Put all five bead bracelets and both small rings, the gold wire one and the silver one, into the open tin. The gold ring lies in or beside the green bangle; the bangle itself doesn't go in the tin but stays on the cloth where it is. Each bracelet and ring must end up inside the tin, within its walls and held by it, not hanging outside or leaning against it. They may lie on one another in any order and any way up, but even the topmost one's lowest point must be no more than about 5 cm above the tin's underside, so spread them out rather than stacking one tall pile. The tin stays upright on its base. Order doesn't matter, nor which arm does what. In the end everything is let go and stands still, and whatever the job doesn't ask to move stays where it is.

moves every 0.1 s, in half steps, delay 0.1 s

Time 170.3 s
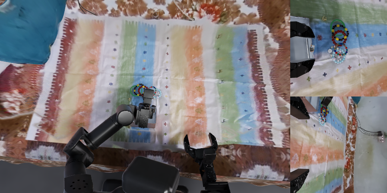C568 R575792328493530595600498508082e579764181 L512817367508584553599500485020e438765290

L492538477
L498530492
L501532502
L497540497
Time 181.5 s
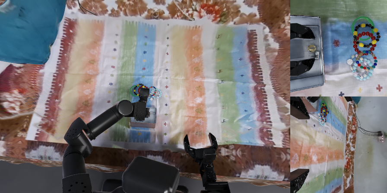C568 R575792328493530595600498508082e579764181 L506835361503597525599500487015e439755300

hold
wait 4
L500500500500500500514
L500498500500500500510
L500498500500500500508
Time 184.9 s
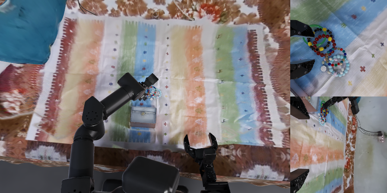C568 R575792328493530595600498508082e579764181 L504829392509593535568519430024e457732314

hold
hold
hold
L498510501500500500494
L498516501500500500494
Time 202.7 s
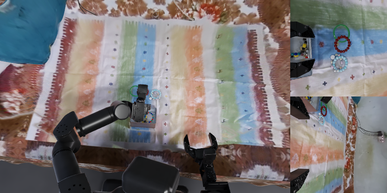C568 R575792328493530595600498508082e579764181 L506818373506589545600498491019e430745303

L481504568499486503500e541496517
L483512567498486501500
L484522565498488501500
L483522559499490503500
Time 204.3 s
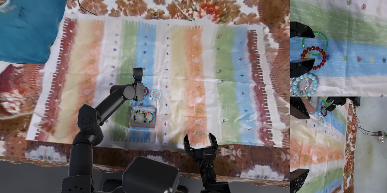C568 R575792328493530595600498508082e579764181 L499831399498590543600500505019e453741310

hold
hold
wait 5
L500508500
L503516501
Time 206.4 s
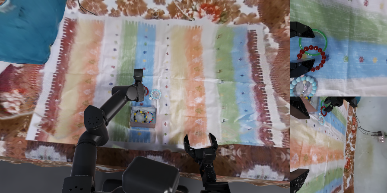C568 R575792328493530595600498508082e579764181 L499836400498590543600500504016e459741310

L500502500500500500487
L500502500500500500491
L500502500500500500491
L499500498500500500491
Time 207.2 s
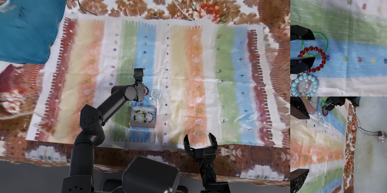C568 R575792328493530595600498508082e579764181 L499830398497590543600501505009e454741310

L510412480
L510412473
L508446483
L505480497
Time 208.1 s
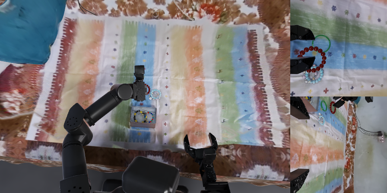C568 R575792328493530595600498508082e579764181 L501812390497590543600501505009e440740309

L513504437
L509500434497502499491
L513504428
L512502431496502500491
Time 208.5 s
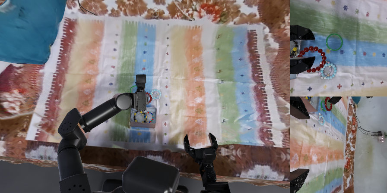C568 R575792328493530595600498508082e579764181 L503813377498591542600500504009e434745305

L513502428
L513502432
L510522436497502497491
L507538444
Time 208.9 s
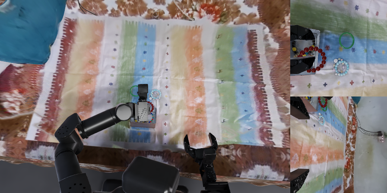C568 R575792328493530595600498508082e579764181 L505813363499592540600500503009e430749301

L504542452e489508490
L504526470498502501491e494494501
L499524489
L500526500
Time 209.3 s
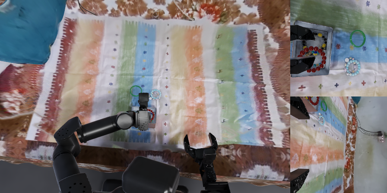C568 R575792328493530595600498508082e579764181 L506820355499592539600500502009e428751299

L497532499
L501528497
L499522498
L501518497e503492505
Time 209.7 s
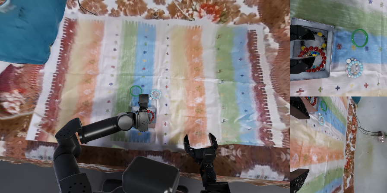C568 R575792328493530595600498508082e579764181 L506825355499592539600500502009e429752299

L499516498e502490508
L498514501
L496514502498500501491
L498512501
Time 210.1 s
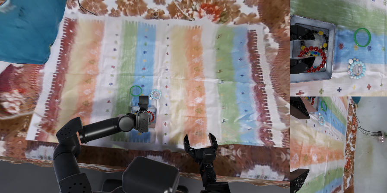C568 R575792328493530595600498508082e579764181 L506828355499592539600500502009e429751299

L502506499
hold
hold
hold
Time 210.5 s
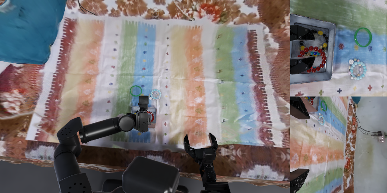C568 R575792328493530595600498508082e579764181 L506829355499592538600500502009e429751299

hold
L500502500500500500514
L500502500500500500509
L500500500500500500507
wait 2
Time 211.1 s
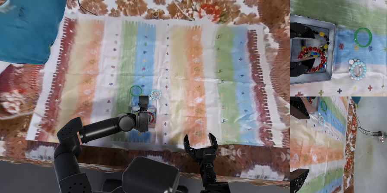C568 R575792328493530595600498508082e579764181 L506829355499592538600500502017e429751299

hold
hold
L515472519504514498500
L532446540505528497500
L538438559509534496500
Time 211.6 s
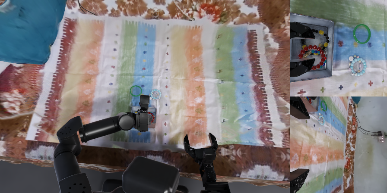C568 R575792328493530595600498508082e579764181 L508827357503592539600500494017e430749301

L538446559509536496500
L533464557508536498500
L536474558511536499500
L536490558511536499500
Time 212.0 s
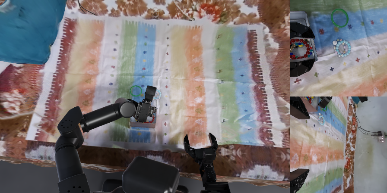C568 R575792328493530595600498508082e579764181 L518817369518589541593497464017e435740308

L536504558508536498500
L533518557509534500500
L529524553509530500500
L521522536504520500500
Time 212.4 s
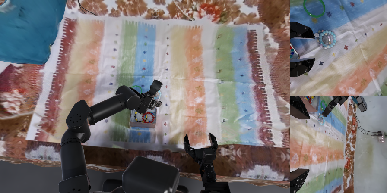C568 R575792328493530595600498508082e579764181 L526820378530587540582498443017e442735312

L512522530503510501500e537506503
L512522525503508501500e535510499
L513522518
L511518515501504502500
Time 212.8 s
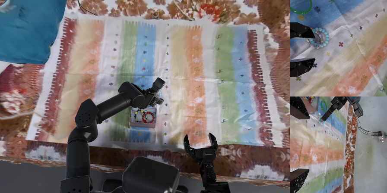C568 R575792328493530595600498508082e579764181 L529824384533586539577499436017e450735313

L510514513
L506510513502504499500
L506508513
L503510512
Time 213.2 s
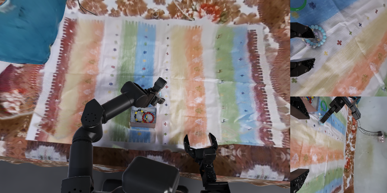C568 R575792328493530595600498508082e579764181 L531827386535586538575499434017e455736313

L507508510502502499500
L506508508
L501506506
hold
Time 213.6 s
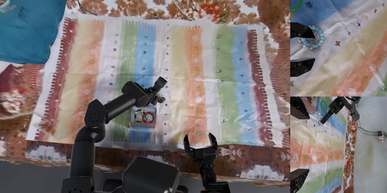C568 R575792328493530595600498508082e579764181 L532829388535585539575500433017e458736312

hold
hold
L500510500
L502516499
L501520497
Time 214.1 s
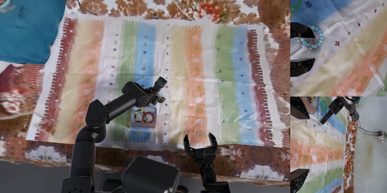C568 R575792328493530595600498508082e579764181 L532830388535585539575500433017e458736312

L501514497
L499512498
L500514500
L500516500
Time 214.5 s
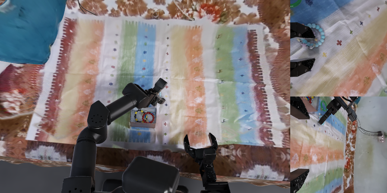C568 R575792328493530595600498508082e579764181 L533833388535585539575500433017e460738312

L499512498
L499504498
hold
hold
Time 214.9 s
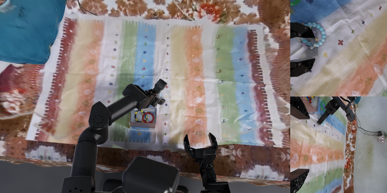C568 R575792328493530595600498508082e579764181 L532835388535585539575500433017e461739311

hold
L501500502500502500482
L501500502500502500482
L499500503501500502488
hold
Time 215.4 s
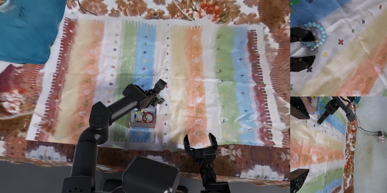C568 R575792328493530595600498508082e579764181 L533835388535585538574500433002e461739311

hold
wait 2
L497476499
L497454497
L496430495501492497500
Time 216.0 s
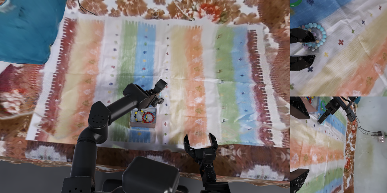C568 R575792328493530595600498508082e579764181 L532832387534586538574501433000e459738312

L493422490501484497500
L491418480499480498500
L489414476499478498500
L496446486500486496500
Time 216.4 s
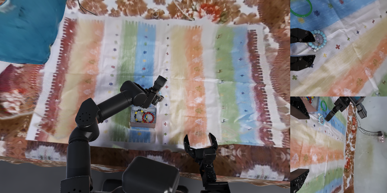C568 R575792328493530595600498508082e579764181 L529817385528586543582502443000e450734313

L503482497e491510495
L499504498
L501502497
hold
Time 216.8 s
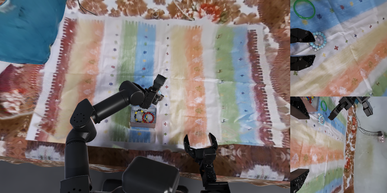C568 R575792328493530595600498508082e579764181 L529813384528585544584500446000e447735312

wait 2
L488514521500506500517
L474526545500512500517
L469518543501506502514
L481516526503516501506
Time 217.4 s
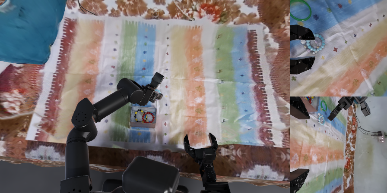C568 R575792328493530595600498508082e579764181 L526816389531585543582499442012e448734313

L494522516501532497500
L487526519504536498500
L485524520504536500500
L488526512504536500500
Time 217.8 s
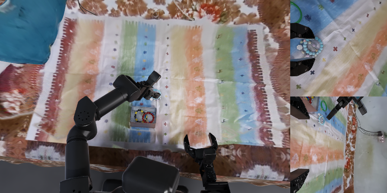C568 R575792328493530595600498508082e579764181 L525820392542584535566498425016e449732314

L490524511504532498500
L491518509502520499500
L493516508503512501500
L499516503502512499500
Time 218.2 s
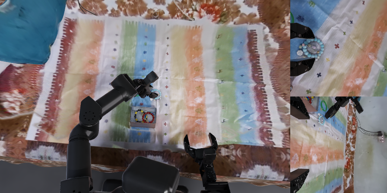C568 R575792328493530595600498508082e579764181 L524824394549583527551498414016e452732314

L496518502500510500500
L495518503500510500500
L497516503502510499500
L497516503503510501500
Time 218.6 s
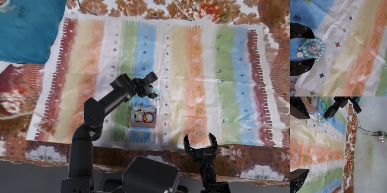C568 R575792328493530595600498508082e579764181 L524827394552582524544499410016e456734313

L498512501501506502500
L498506501
hold
hold
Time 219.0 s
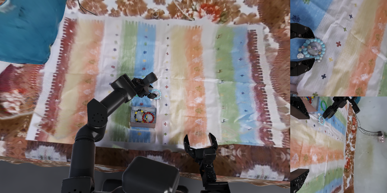C568 R575792328493530595600498508082e579764181 L523829395552582523541499409016e459735313

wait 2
L500510500
L500516500
L499520498
L499514498
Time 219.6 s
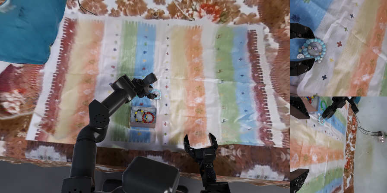C568 R575792328493530595600498508082e579764181 L523831395552582523540499409016e460736312

L499512498
L500514500
L500516500
L499514498
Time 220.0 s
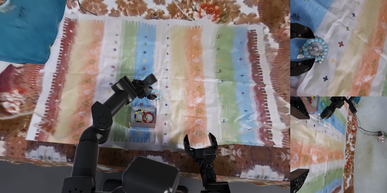C568 R575792328493530595600498508082e579764181 L523834394552582523540499408016e463738311

L497506499
hold
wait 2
L499502503
hold
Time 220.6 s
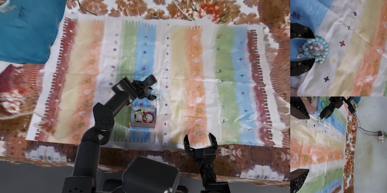C568 R575792328493530595600498508082e579764181 L523835395552582523540499409016e465739310

hold
hold
hold
hold
L500502500500500500484
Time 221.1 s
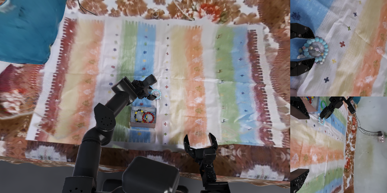C568 R575792328493530595600498508082e579764181 L523835395552582523540499409016e466740310

L500502500500500500484
L500500500500500500490
L500500500500500500493
L500500500500500500493
